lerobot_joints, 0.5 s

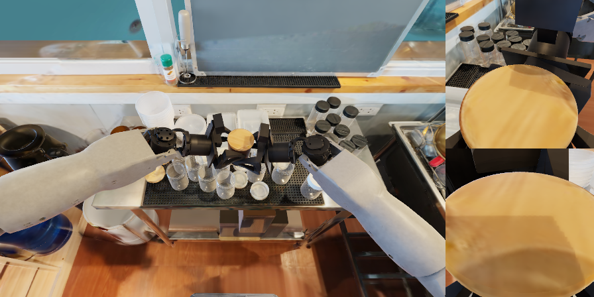R joints -16 -35 36 103 -24 -18 46, 516 15 175, 17 94 -31, 98 -17 0, 62. L joints 50 56 -77 -107 55 3 28, 516 19 209, 17 -94 -31, -98 -18 0, 66. Torso joints -117. Base. Head 0 55. Camera 158 60 721, 57 1 -82, 1 -100 0
{"right_j1.pos": -16.4, "right_j2.pos": -35.1, "right_j3.pos": 35.6, "right_j4.pos": 103.4, "right_j5.pos": -24.2, "right_j6.pos": -18.2, "right_j7.pos": 45.9, "right_grip.pos": 68, "left_j1.pos": 50.4, "left_j2.pos": 56.2, "left_j3.pos": -76.9, "left_j4.pos": -106.8, "left_j5.pos": 54.6, "left_j6.pos": 3.0, "left_j7.pos": 27.7, "left_grip.pos": 74, "t1.pos": -117.2, "forward.pos": 0.0, "left.pos": 0.0, "turn_left.pos": 0.0, "pan.pos": 0.0, "tilt.pos": 55.4}

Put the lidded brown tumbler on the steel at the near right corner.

{"right_j1.pos": -16.4, "right_j2.pos": -35.1, "right_j3.pos": 35.6, "right_j4.pos": 103.6, "right_j5.pos": -24.3, "right_j6.pos": -18.4, "right_j7.pos": 45.8, "right_grip.pos": 23, "left_j1.pos": 50.8, "left_j2.pos": 56.2, "left_j3.pos": -76.7, "left_j4.pos": -106.4, "left_j5.pos": 53.9, "left_j6.pos": 3.0, "left_j7.pos": 28.2, "left_grip.pos": 98, "t1.pos": -117.2, "forward.pos": -0.2, "left.pos": 0.2, "turn_left.pos": 0.0, "pan.pos": 0.0, "tilt.pos": 55.4}
